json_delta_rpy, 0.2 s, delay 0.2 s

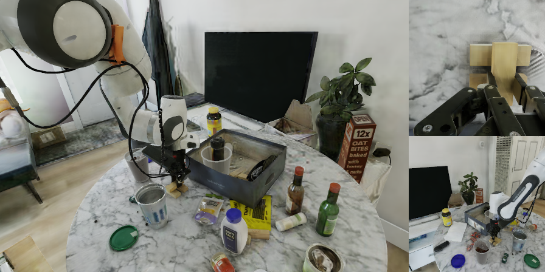R 581 137 33, -7 7 -100, 4 100 7, 25. Camera 156 -416 590, 65 59 -47, 64 -76 -7

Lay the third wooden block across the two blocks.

{"arm": {"position": {"x": 0.4, "y": 0.3, "z": -0.8}, "grip": 0.00}}
